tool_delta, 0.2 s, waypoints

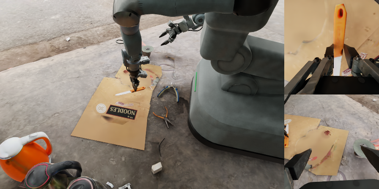R 120 637 1102, -81 58 -2, -4 -3 100, 101. L -53 814 806, -1 100 6, 36 6 -93, 21. Camera 869, 0 73 68, 100 1 0

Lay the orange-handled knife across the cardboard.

L521478504501501520479
